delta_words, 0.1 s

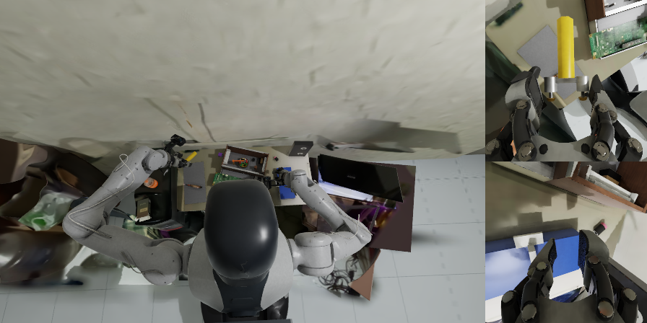R 175 1247 324, -31 88 36, -13 -41 90, 28. L -310 1081 350, 36 91 22, 85 -23 -47, 59. Camera 1280, -1 95 31, 100 2 0

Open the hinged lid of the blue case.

R right 12 up 3 near 9 tipnear 8 cw 2 tipright 3 close 1 L tipaway 0 close 41
